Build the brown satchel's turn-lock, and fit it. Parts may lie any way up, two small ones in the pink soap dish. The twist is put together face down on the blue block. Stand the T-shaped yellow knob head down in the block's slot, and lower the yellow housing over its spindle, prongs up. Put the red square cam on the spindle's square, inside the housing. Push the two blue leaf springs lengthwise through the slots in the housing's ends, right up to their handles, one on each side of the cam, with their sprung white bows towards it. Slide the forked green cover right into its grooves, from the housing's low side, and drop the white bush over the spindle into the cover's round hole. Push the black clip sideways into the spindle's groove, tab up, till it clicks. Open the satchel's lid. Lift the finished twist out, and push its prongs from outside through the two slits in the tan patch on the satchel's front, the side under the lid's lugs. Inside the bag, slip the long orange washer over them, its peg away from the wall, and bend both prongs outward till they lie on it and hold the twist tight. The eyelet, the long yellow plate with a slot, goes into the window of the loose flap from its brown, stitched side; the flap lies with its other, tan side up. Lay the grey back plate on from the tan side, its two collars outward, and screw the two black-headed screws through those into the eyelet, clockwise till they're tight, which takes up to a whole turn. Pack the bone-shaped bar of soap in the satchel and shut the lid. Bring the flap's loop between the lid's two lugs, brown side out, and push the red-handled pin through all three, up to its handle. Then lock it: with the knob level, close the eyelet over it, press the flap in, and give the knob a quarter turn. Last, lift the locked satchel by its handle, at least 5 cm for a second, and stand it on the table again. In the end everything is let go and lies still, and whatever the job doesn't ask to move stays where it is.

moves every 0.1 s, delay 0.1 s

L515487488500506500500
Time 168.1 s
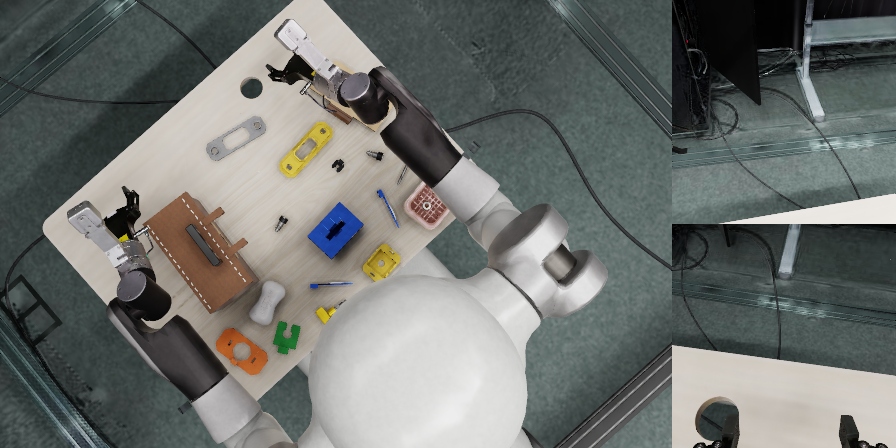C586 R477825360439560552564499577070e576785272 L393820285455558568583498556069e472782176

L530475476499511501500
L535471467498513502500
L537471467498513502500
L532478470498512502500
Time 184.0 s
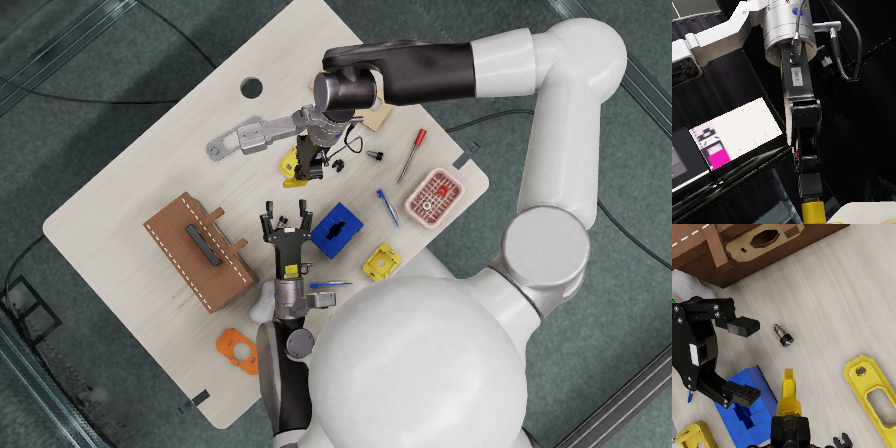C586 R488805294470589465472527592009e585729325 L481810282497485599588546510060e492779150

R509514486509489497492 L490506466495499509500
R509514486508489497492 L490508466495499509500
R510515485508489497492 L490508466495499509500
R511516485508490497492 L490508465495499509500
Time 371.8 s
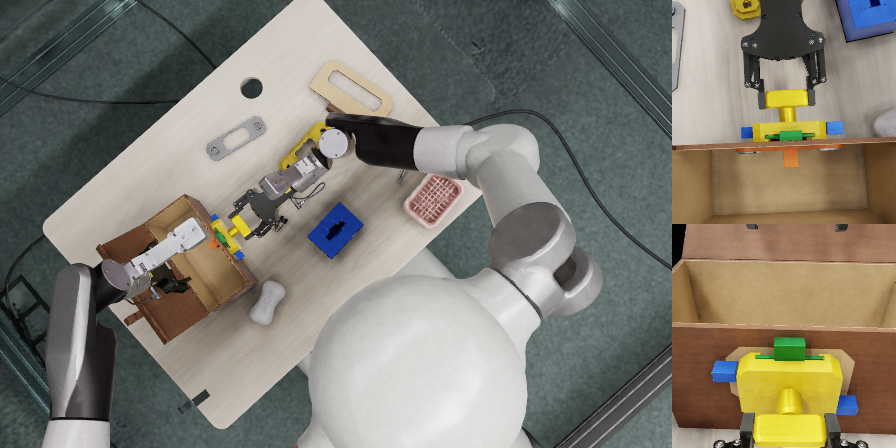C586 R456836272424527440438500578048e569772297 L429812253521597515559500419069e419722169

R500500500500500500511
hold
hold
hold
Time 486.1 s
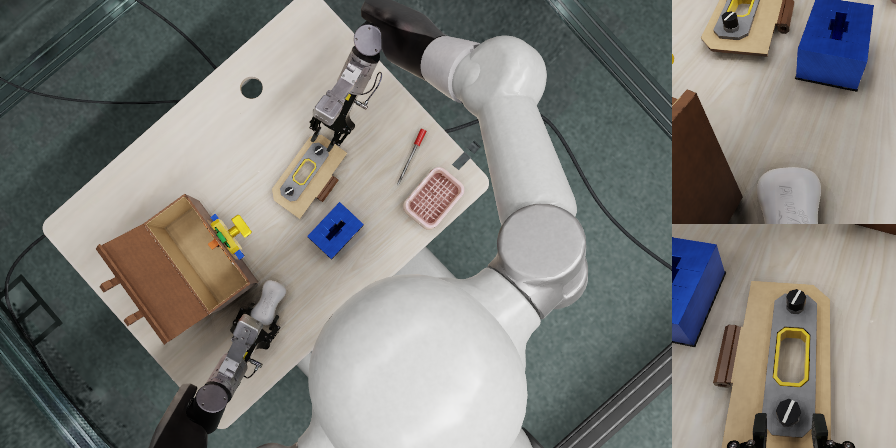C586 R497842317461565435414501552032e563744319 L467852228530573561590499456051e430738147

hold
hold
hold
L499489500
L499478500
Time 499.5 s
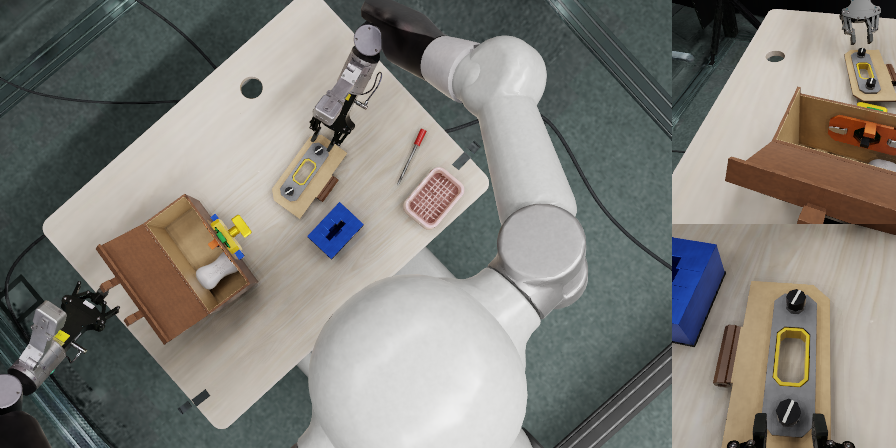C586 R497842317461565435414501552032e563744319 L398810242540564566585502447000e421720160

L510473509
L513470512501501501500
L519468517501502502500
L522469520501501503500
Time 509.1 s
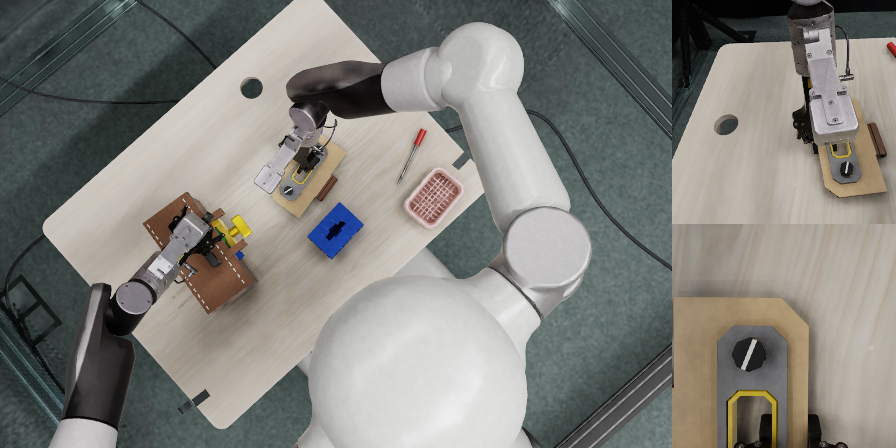C586 R483853306481594472418501558023e552734321 L446808277536569563577516438002e419720168

R498473504 L509500488509505501519
R499473499498504497490 L508501488508505501500
R504470491495507492490 L511497489512507502500
R500471493496505494490 L509500489509505501500
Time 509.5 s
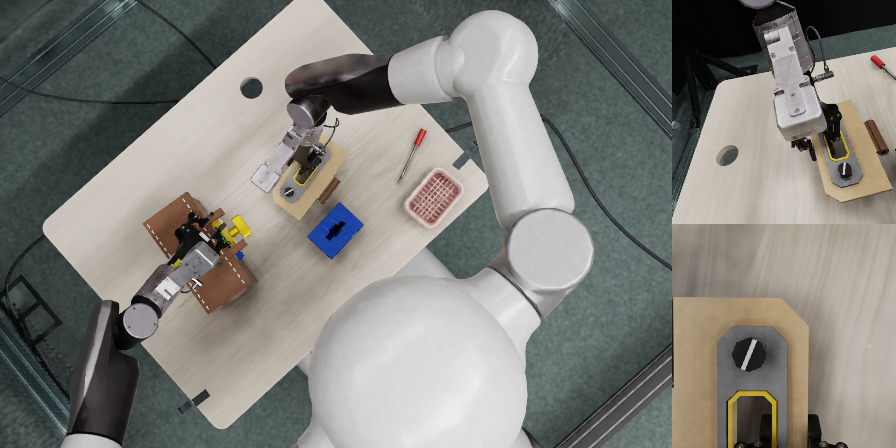C586 R484842304484594469421506561023e555728323 L450806274540559570570529435023e420721163

R501473492495506493490 L510500488510505501500
R505471486492509489490 L513497487515507502500
R501479491495506493490 L509501488509505501500
R501478491495506493490e502497501 L508502488508505501500
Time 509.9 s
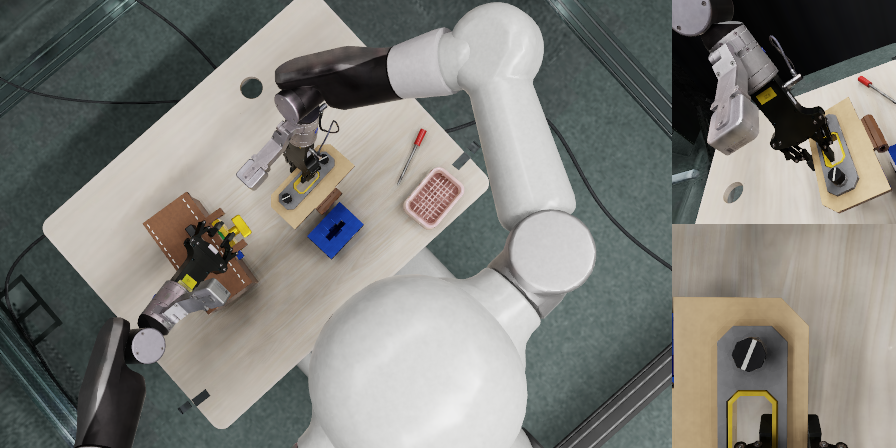C586 R486832299492592462429522567023e555723324 L455804269545547575563542435023e421723159

R506473485492509489490e501496501 L511497488513507502500
R502480489494506493490 L508501489508504501500
R502480491495506493490 L508501489509505501500
R505473485492509489490 L511497487514507502500
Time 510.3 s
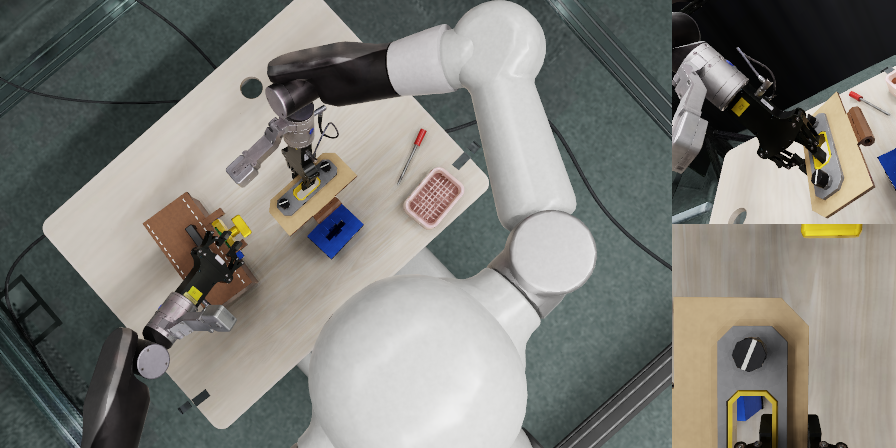C586 R488824294500589454439536571023e555722324 L458802266551537578557553437023e422724157

R501479490495506493490 L508501490508505501500
R501481492496505493490 L508501491507504500500
R504479489494506491490 L509498491510506501500
R502479490494506493490 L510500490509506501500
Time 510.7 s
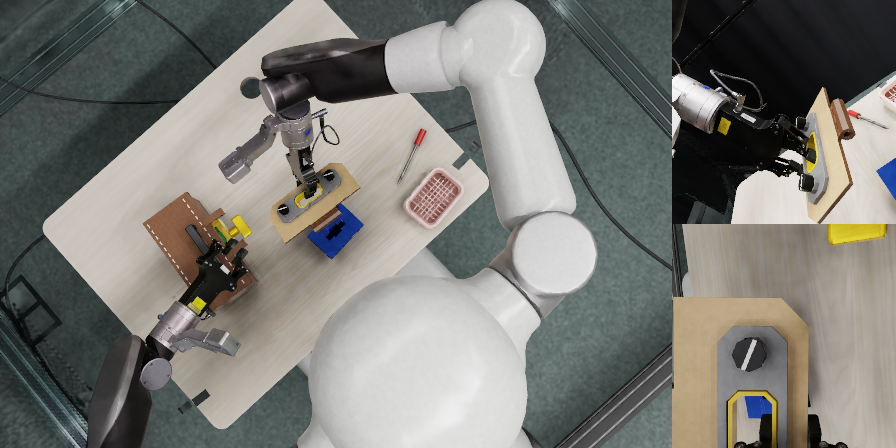C586 R490815288506584446452550572023e554719324 L462801262556526578551564442023e423727156

R500488496498504496490 L506500496505503501500
R500490497498503496490 L505500496504502500500
R501489495497504496490 L506499496506503500500
R501489496497504496490 L506500495505503500500
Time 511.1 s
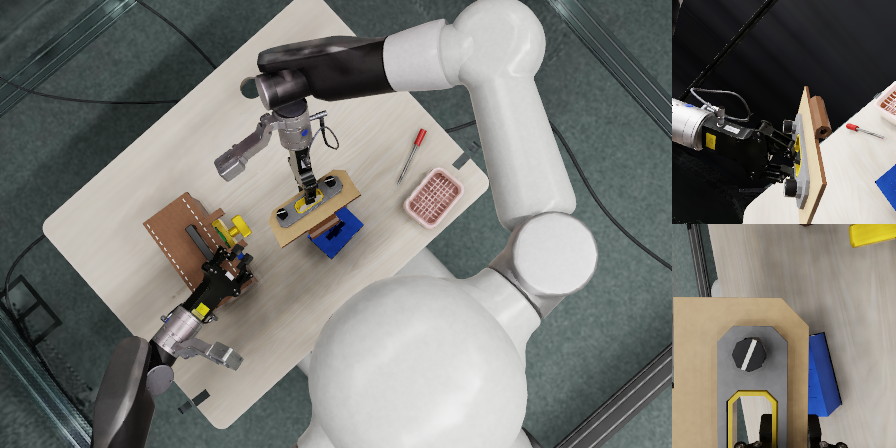C586 R491810285509580441461557572023e554718324 L464800259560520577547570446023e423729157

R501491497498503497490 L505500497504502500500
R500492497498502497490 L504500497503502500500
R500492497499502498490 L504500497503502500500
R500492498499502498490 L504500497503502501500e502506498
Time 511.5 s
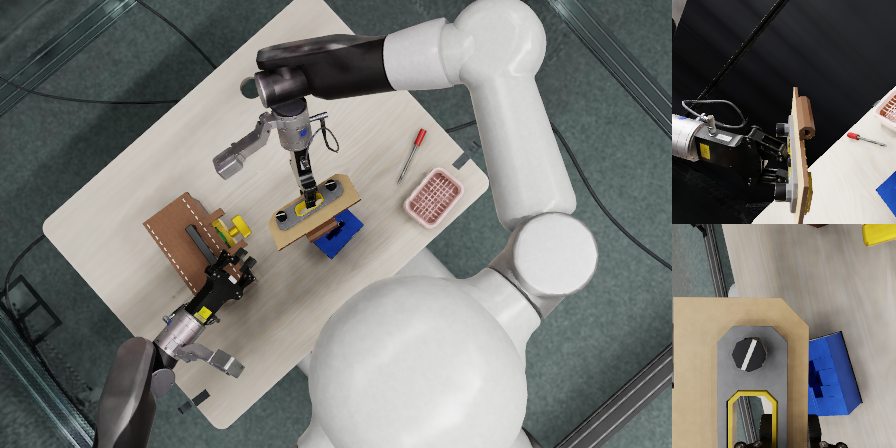C586 R492807283511578438466562571023e554717324 L466800258562516577545573449023e423730157

R501492498498502498490e496488499 L505500497503502500500
R500494499499502498490e495488499 L503500498
R500498503 L501501499
R500499502
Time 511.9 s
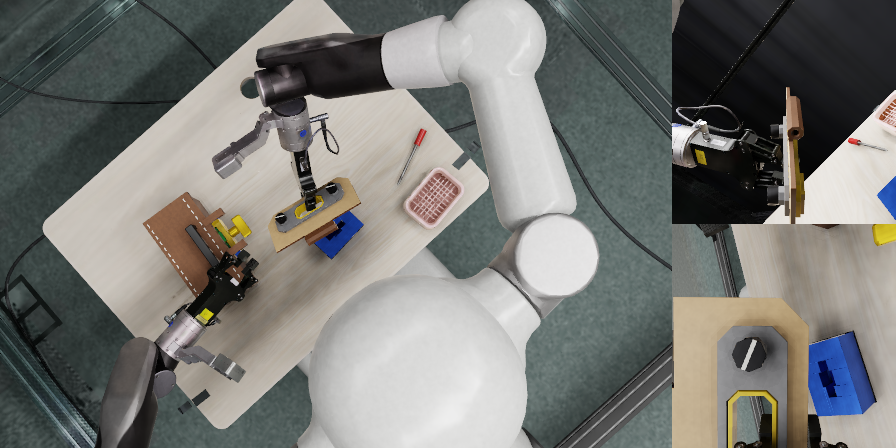C586 R492805282511576436469564571023e553715324 L467800257564514576543575450023e424732156

hold
R500500502
R499500502
R499500502
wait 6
L513495503501500501500
L523491506
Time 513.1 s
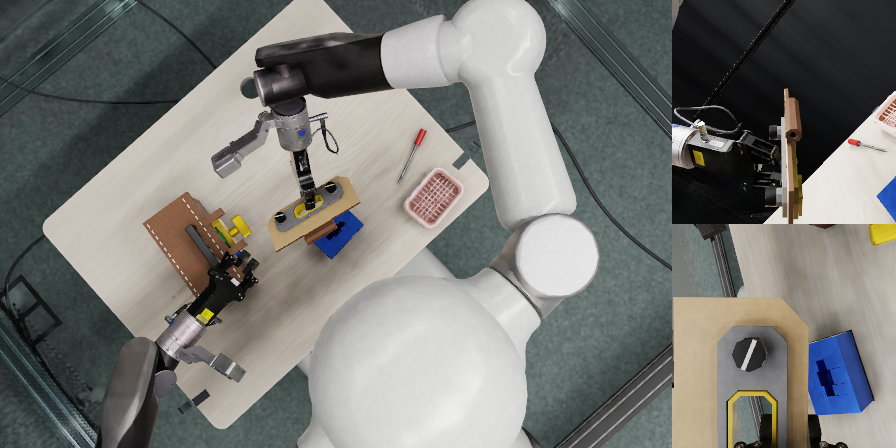C586 R492804282511576436470563571023e553714324 L468799257564514576543575450023e424732156

L522491505
L517494505
L514496506
L514496506
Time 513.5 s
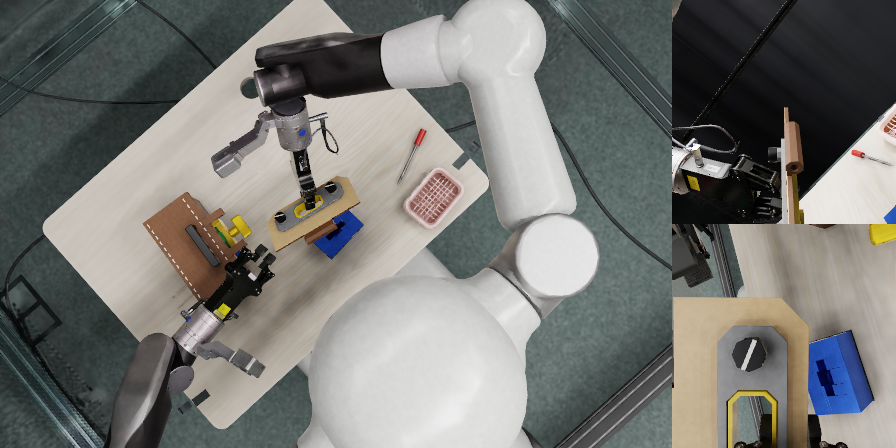C586 R492804282511576436470563571023e553714324 L476797260564513576543576451023e424732156

L512497506
L507499503
L504500503
L504501505
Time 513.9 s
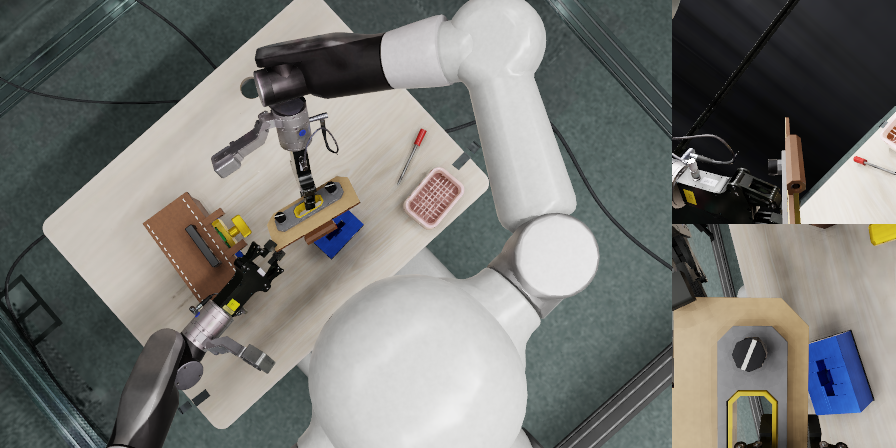C586 R492804282511576436470563571023e553714324 L479796262564513576543576451023e424732158

L506501506
L506501506
L506501505
L504501504
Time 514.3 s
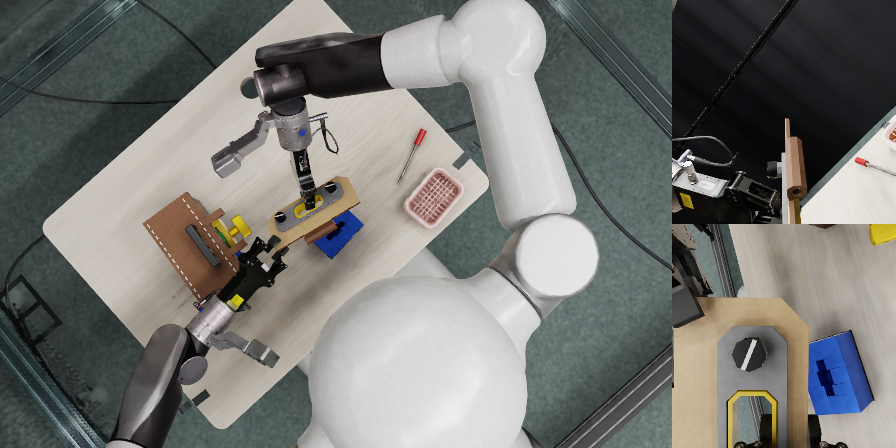C586 R492804282511576436470563571023e553714324 L481796264564513576543576451023e424733159

L502500502500501500477
L500500501500501500477
L500500500500500500487
hold
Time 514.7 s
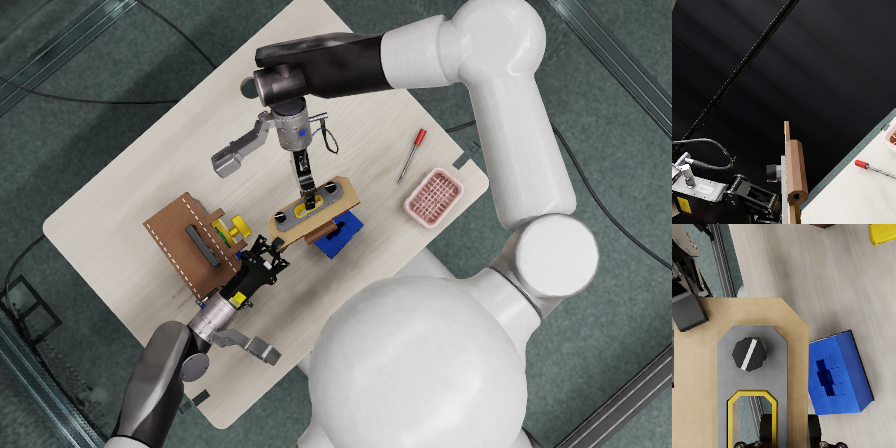C586 R492805282511576437470563571023e553714324 L482796264564513575543576451005e423734160

hold
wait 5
R500500500499500500514
R500500500499500500514
R500500500500500500512
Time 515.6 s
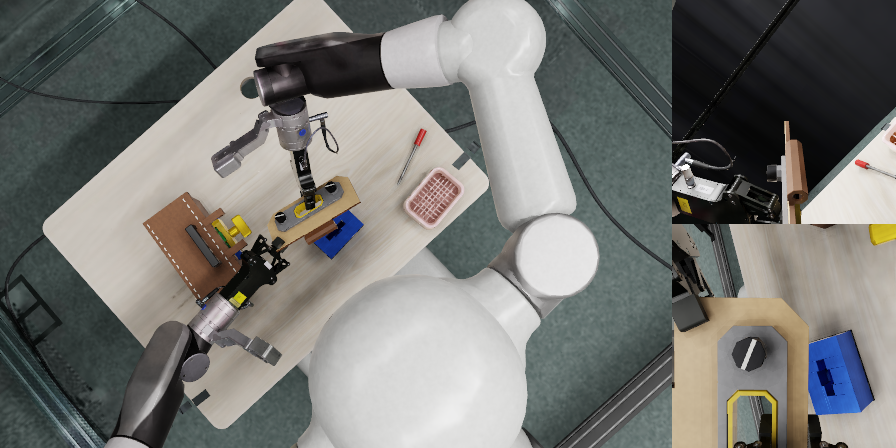C586 R492804282511576436470564571028e553714324 L482796264564513576543576451005e423734160

hold
hold
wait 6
R499490509
R498479517
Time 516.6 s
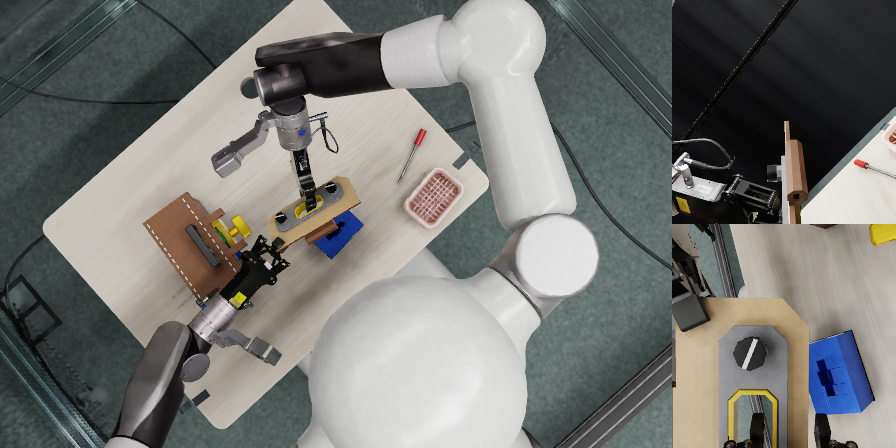C586 R492804282511576436470564571035e553714324 L482796264564513576542576451005e423734160

R497482530503499503494
R500491537505498505494
R502496535505499504495
R503499535506498504500e503487500
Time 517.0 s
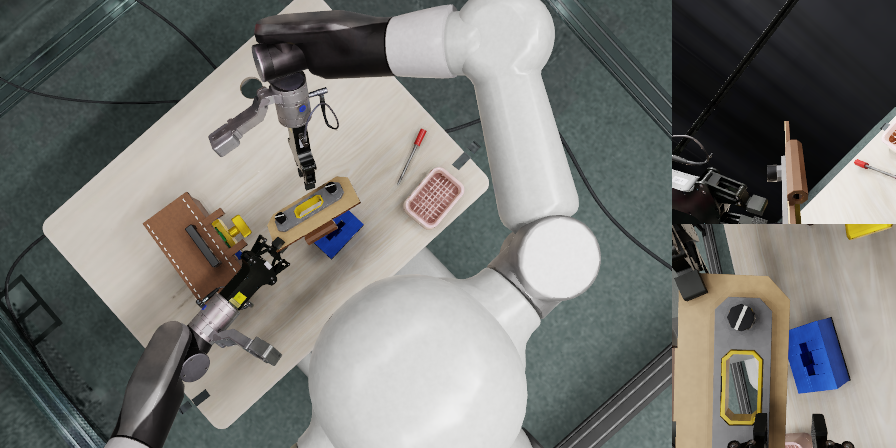C586 R491798293510579439465560572031e554709324 L482796264564513576543576451005e423734160

R503501536506497506500e504489500
R504502538507497506500
R506503538507497505500
R508504538507497505500
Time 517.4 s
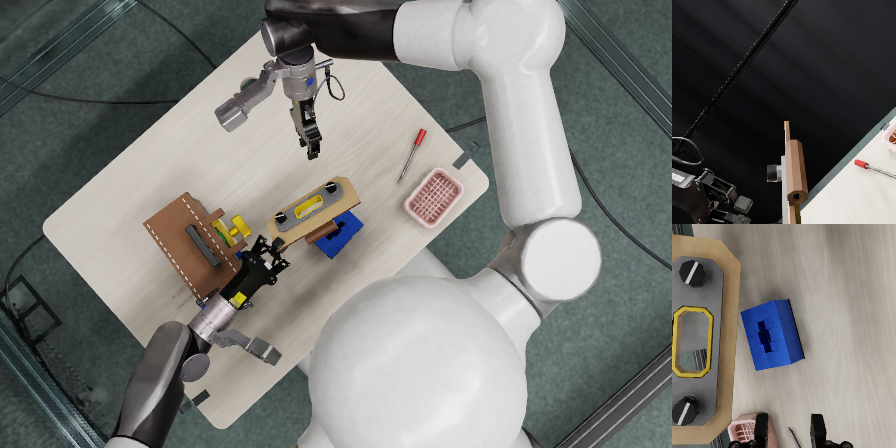C586 R493799308506585447457550575030e556706324 L482796264564513576543576451005e423734160

R509505537507496506500
R515508533509495505500
R520510531510494504500
R522510526509494503500
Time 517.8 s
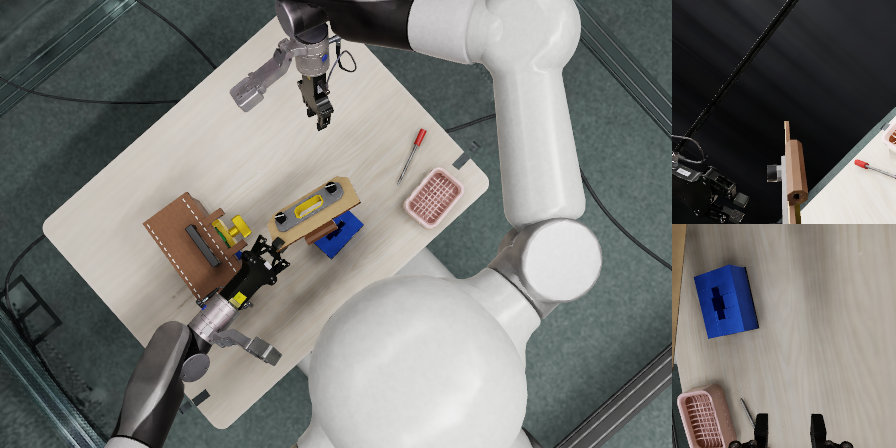C586 R497802322502591458448537577030e561704325 L482796264564513576543576451005e423734160

R526512521509494501500
R531514515509493500500
R531514511509492500500e528504502
R532514507509493499500e530506502
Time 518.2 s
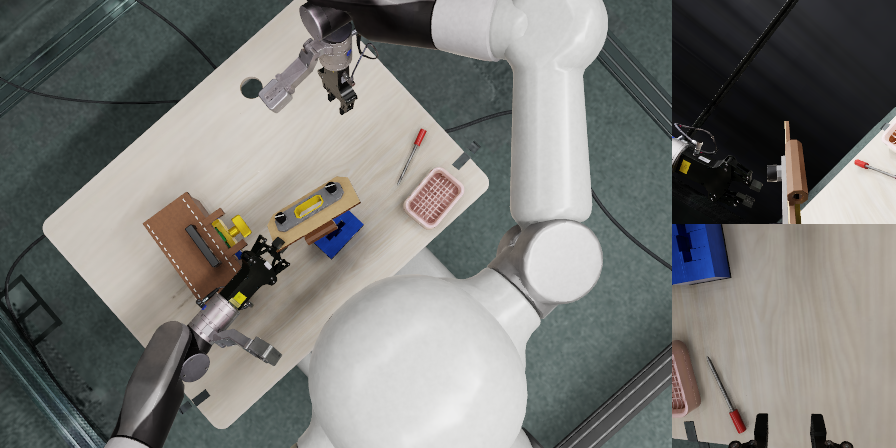C586 R508807330504596471440525576030e569703326 L482796264564513576543576451005e423734160

R532515501508493499500
R534516499508493498500
R535515500508493498500
R535516500508493498500e530511498
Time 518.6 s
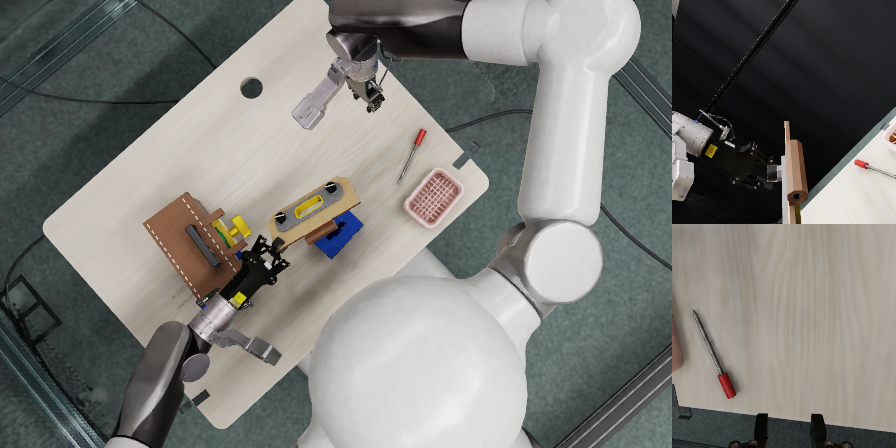C586 R520813332508599485432517571030e579705326 L482796264564513576543576451005e423734160

R534516500508493498500e531515497
R534518495506493497500
R534519495507492497500
R534519496507492497500e525514495
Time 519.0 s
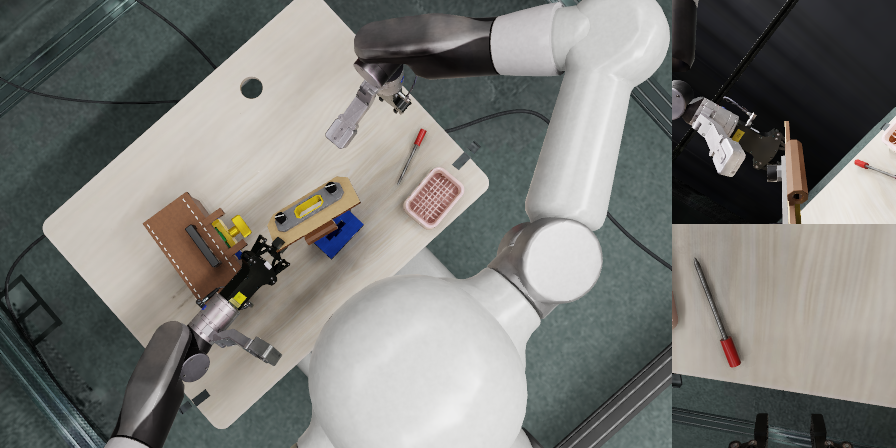C586 R533820333512599499425510565030e589708325 L482796264564513576543576451005e423734160

R531522494505492496500e521519495
R529526489503492496500
R526525488502491496500
R519517492501494497500
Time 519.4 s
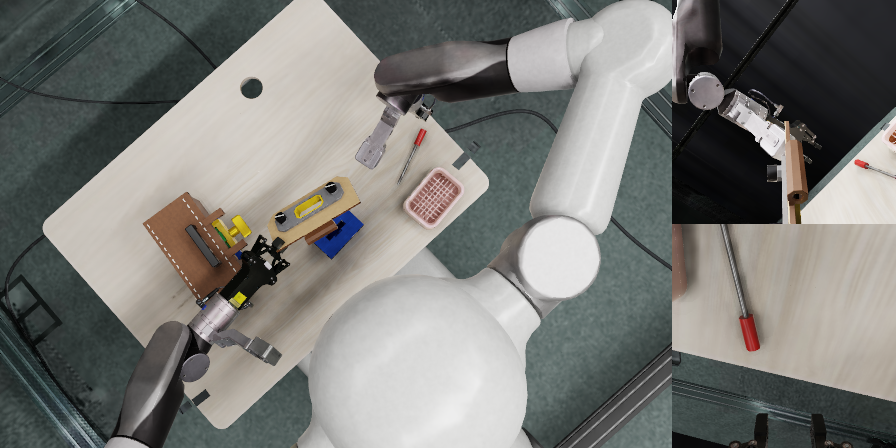C586 R544828331516598509417508555030e595713324 L482796264564513576543576451005e423734160

R511515492500495497500e502514499
R506515491499495496500e498517500
R507517488497496496500
R505514491498497497500
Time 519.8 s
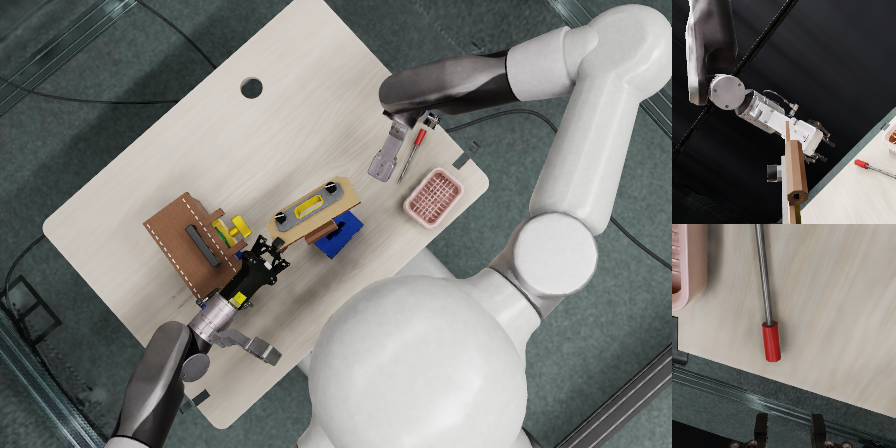C586 R548834329519598511414511549030e596717324 L482796264564513576543576451005e423734160

R503510494499497498500
R503509496499497498500
R503508497499497498500
R503508496499498498500e499510499
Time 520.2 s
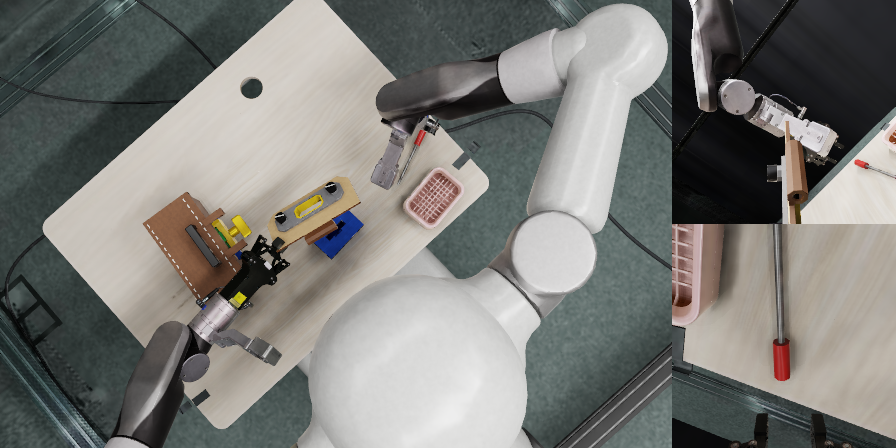C586 R549838326521597510412514545030e593719324 L482796264564513576543576451005e423734160

R503508496499498498500e500510499
R505508495
R504504497
hold
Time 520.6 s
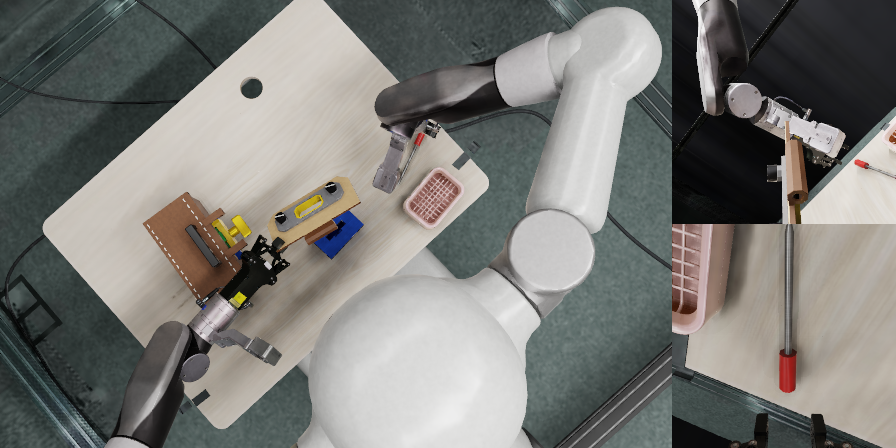C586 R550840325522597510411516543030e593722324 L482796264564513576543576451005e423734160

hold
hold
R501511498
R502519496
R503519495
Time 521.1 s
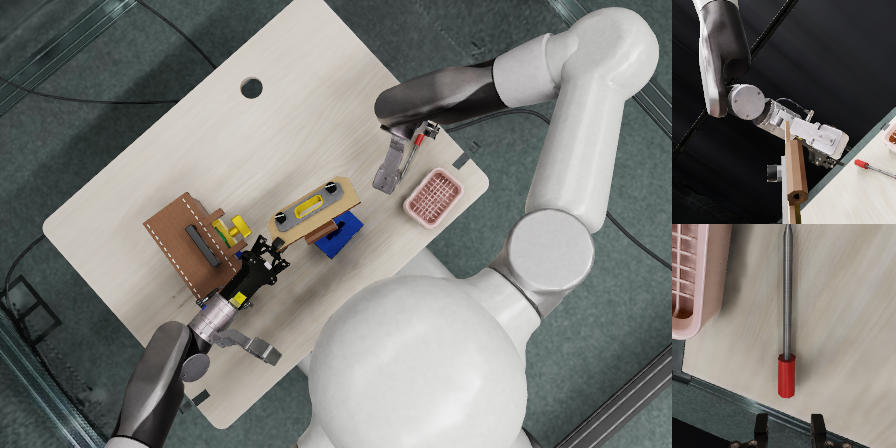C586 R550843325522597510411516543030e592723324 L482796264564513576543576451005e423734160

R503515497
R503513499
R503511499
R502508499
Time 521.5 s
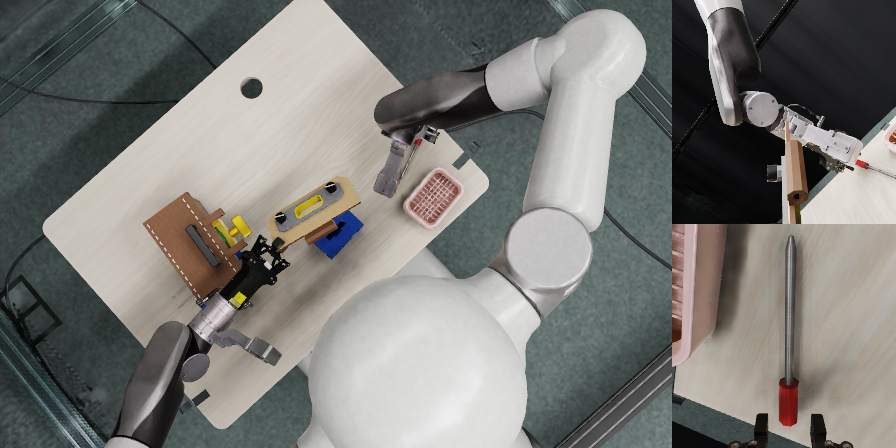C586 R551849324522597510411516543030e589726324 L482796264564513576543576451005e423734160

R502507500
R502507501
R502508500
R502508500
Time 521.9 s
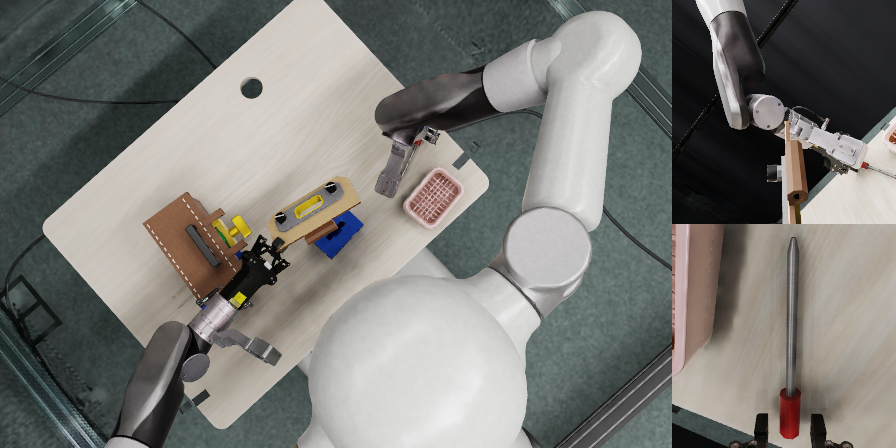C586 R551851324522597510411516543030e589728324 L482796264564513576543576451005e423734160

R502505500
R501502500500499499471
R500501500500499500471
R501501500500500500482e503503499
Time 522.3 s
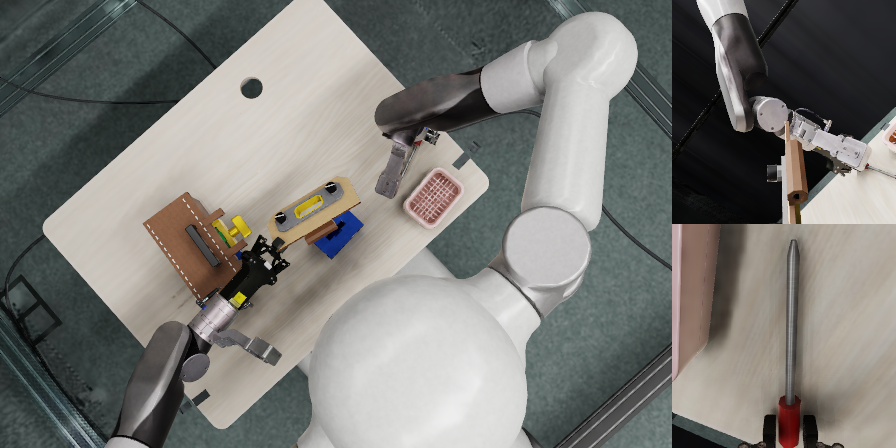C586 R551853324522597510411516543016e588729324 L482796264564513576543576451005e423734160

R502501500500500500487
R502501500500500499487
R502500500500500499487
hold
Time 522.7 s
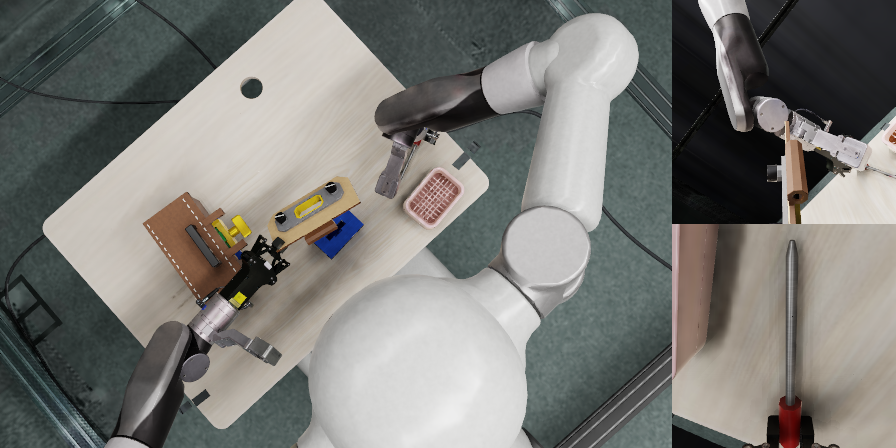C586 R551853324522597510411516542014e589729324 L482796264564513576543576451005e424734160

R502500500
R502501500
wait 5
L506498494497497493496
L512497488493495486496
L517497484491494483496
L516497484491494483496
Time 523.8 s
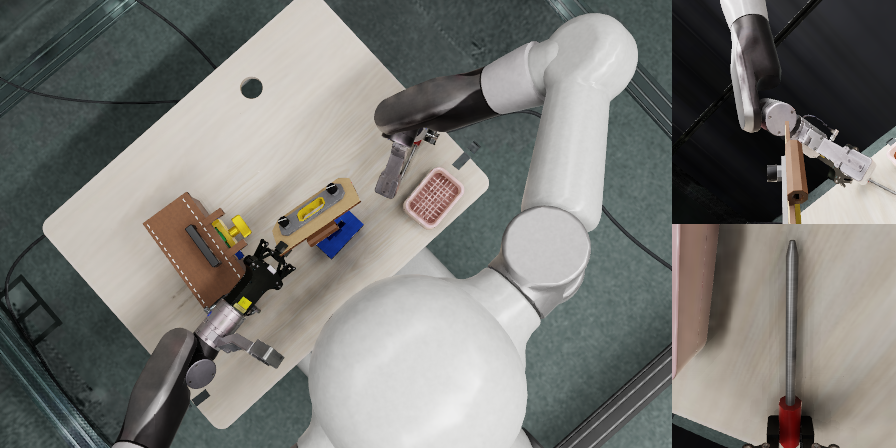C586 R551853324522597510411516542014e588729324 L484795262561510578554567449005e424734158

L515497485491494483496
L515497485492494483496
L515496486492494484496
L514496486491494484496
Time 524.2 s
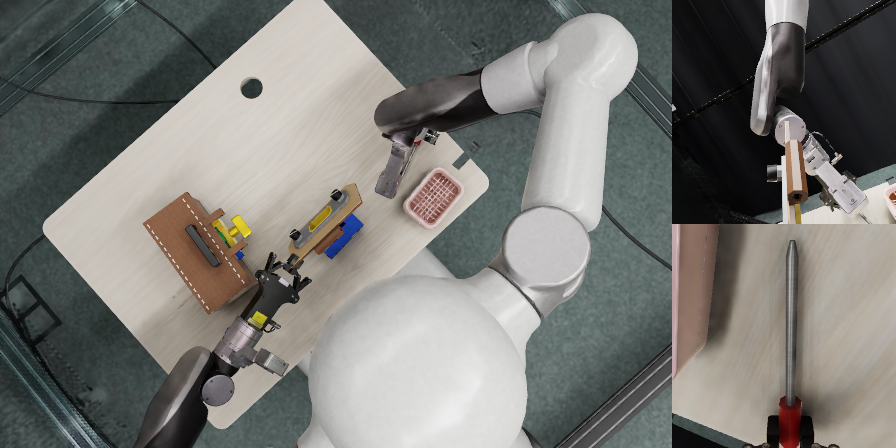C586 R551853324523597510411516542014e588729324 L490794257556505583573545448005e426735154

L513496487491494483496
L513496487491494483496
L512496488491493483496
L511496489492493483496
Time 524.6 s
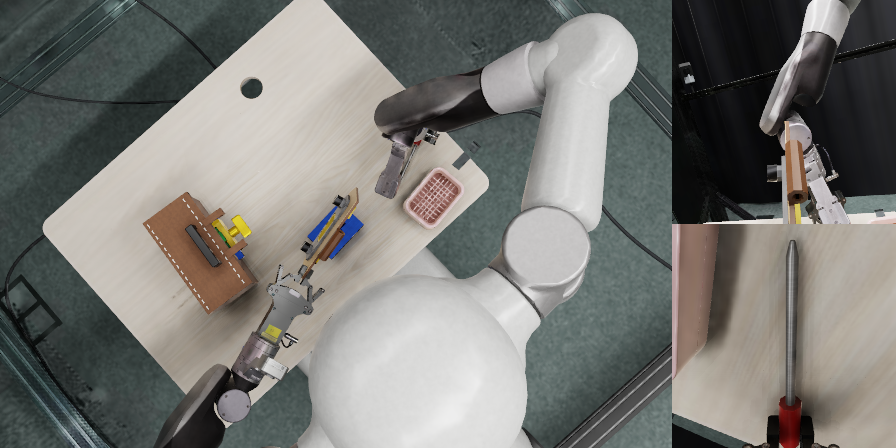C586 R551853324523597510411516542014e588729324 L494792252548504588585520452005e427735151

L511497490492493483496
L511497491491493484496e506505491
L510498493492493484496e506506492
L509499494492493483496
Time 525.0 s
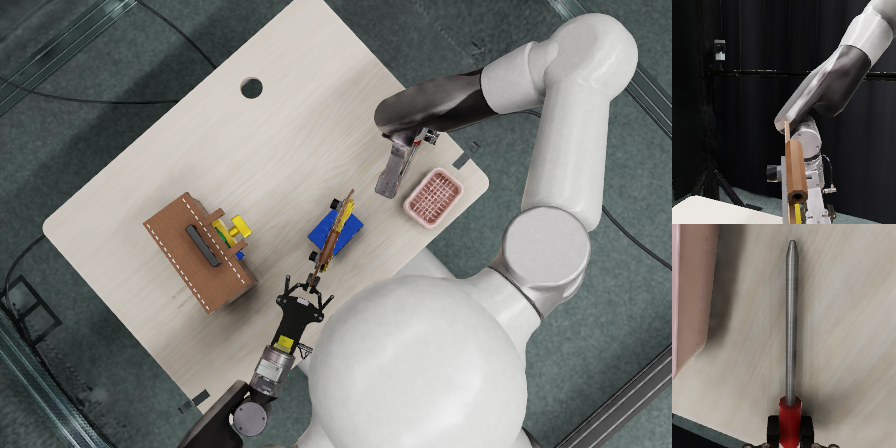C586 R551853324523597510411516542014e589729324 L497791249539504592592494461005e429737149

R501489500 L508500497492493483496
R501479500 L509500498493493483496
R488472501500498502490 L507501501494494485496
R477471501499496504490 L506503502495494487496
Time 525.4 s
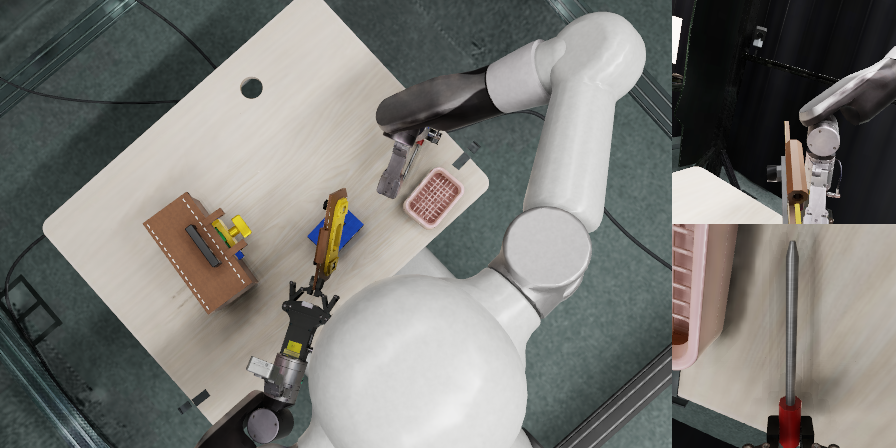C586 R552848324523597510411517542014e590727324 L498792249529506596592469474005e430740149

R473473500499495505490 L505502503496495489496
R470476501500494506490 L504504504496495489496
R467479500500493506490 L502504507497494489496
R465480499500492506490 L501506508497494489496
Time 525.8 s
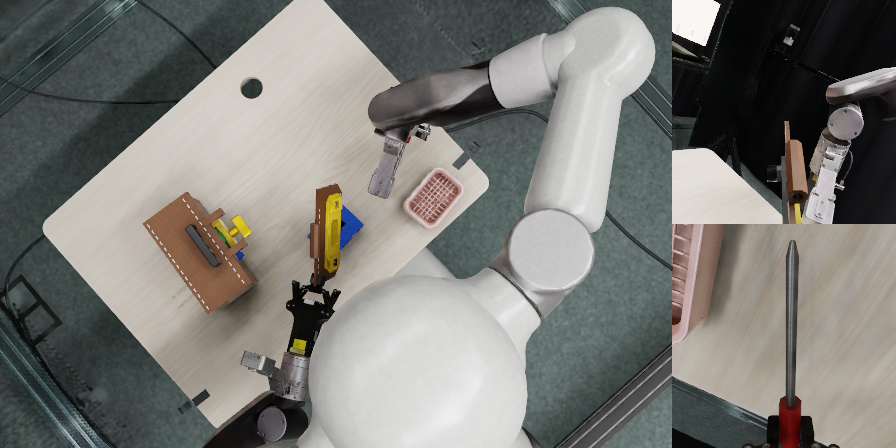C586 R542839323517598510407513535014e591723325 L498794250521509597587453485005e431744151

R463483498499491506490 L499508510498494490496
R461485498499491506490 L497509511498493490496
R462486499499492506490 L496510512498493490496e509516503
R462488499499492506490 L494512512498492491496e510516501
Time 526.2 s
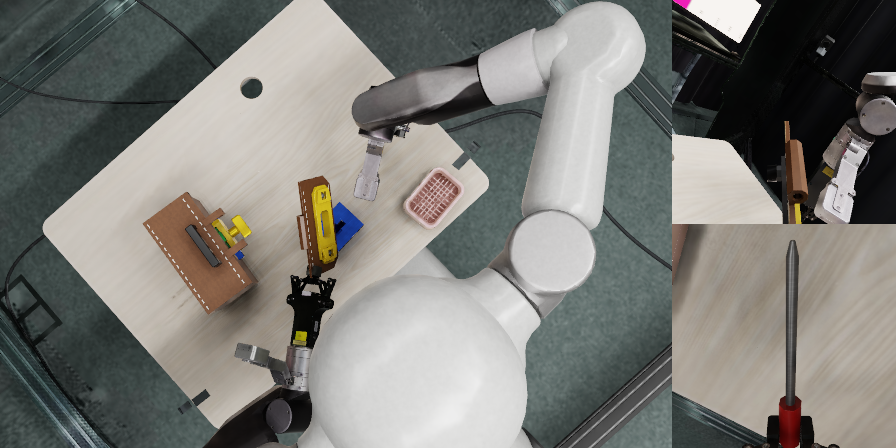C586 R528833322508599510403506524014e586721326 L495798254512511599580440497005e433749154

R461489499500492506490 L491514512498491491496
R460490498500491507490 L490514512498492491496
R460491497499491507490 L488514513499492491496
R461491498499491507490 L486516513499491492496e513515500
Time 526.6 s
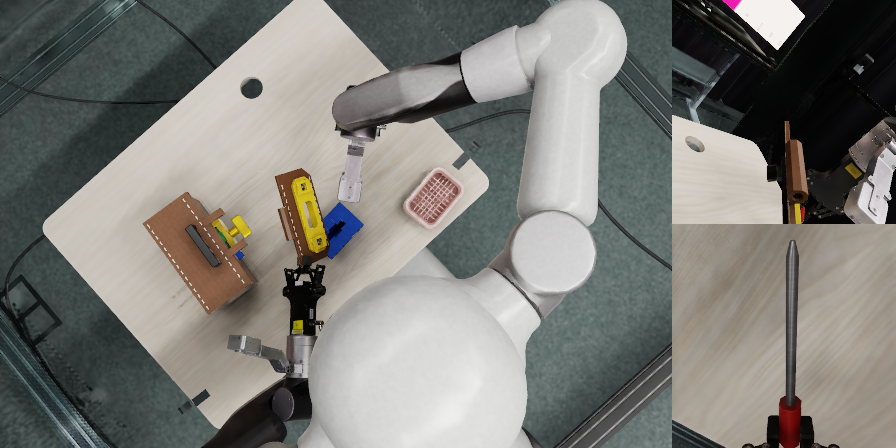C586 R514830321499600509401498512014e580721326 L490805259500514599571431510005e436755156

R461491498500491507490 L486517512499491492496e515516496
R461491498500492507490 L485519509499491491496
R460491497499491507490e484506500 L484519508499490492496
R460491497499491506490e485506499 L485519508499491493496e516514495
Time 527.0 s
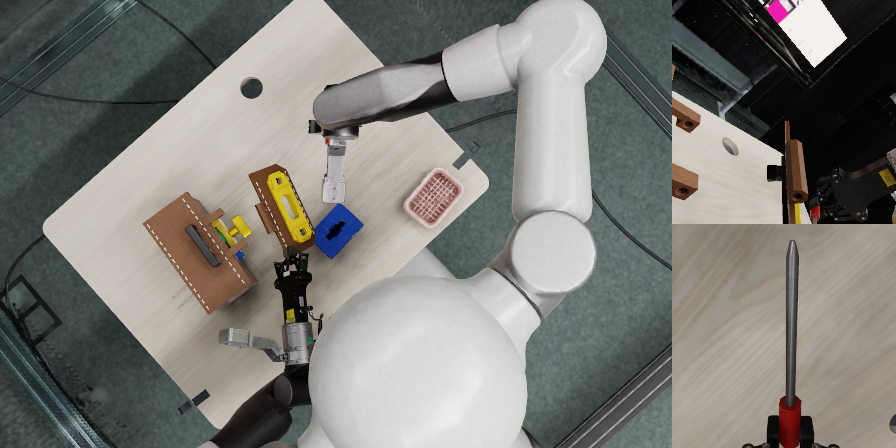C586 R499827320489599507401489500014e574721327 L482813263487518598560423522005e440760156

R462493496499492506490 L485520505499491492496e519514490
R462492496499491506490 L483523501498490492496
R462492497499491506490 L484523500498490492496
R461492497499492507490 L492512502500495495496
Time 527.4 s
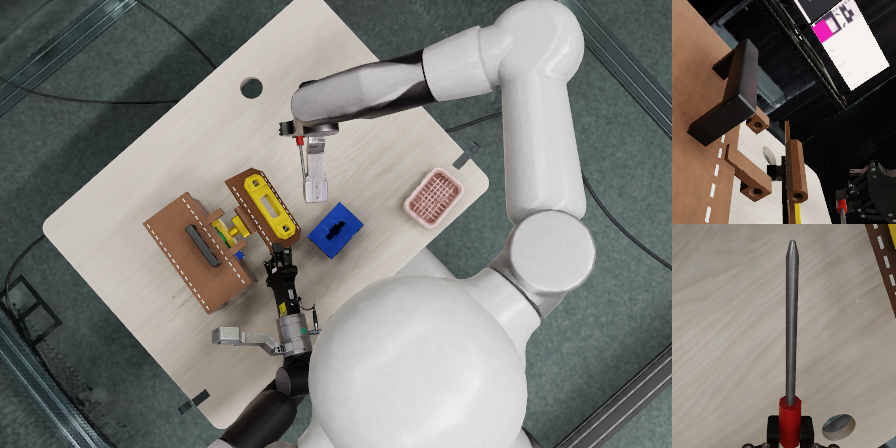C586 R485824318481598504402481488014e567723326 L474823264475523594547418532005e446764154

R461491497500492507490 L500502502e512505490
R462492496500491506490 L503498502e511503488
R462492495499491506490
R461492496499491507490 L502499500
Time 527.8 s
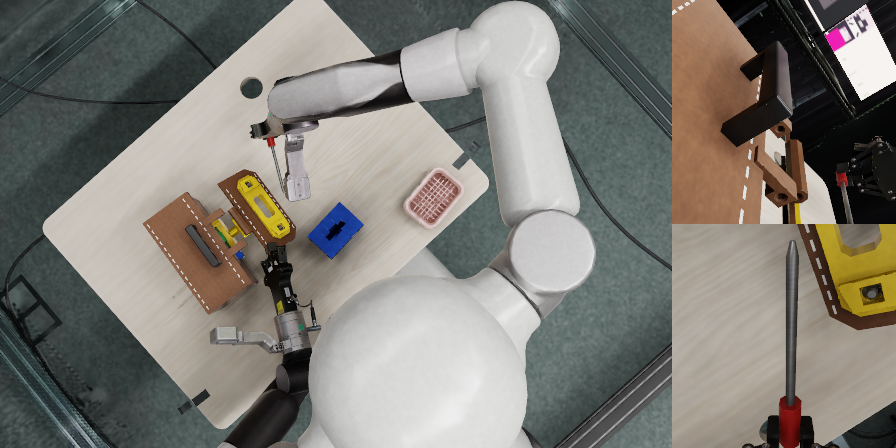C586 R470822317472596500407473477014e559724325 L472825264473524593544417534005e450766152

R462493496499492507490 L502498501
R462494494499492506490 L503498501e507502493
R462495493499491506490 L503498501e509502492
R462495493499491506490 L502500499
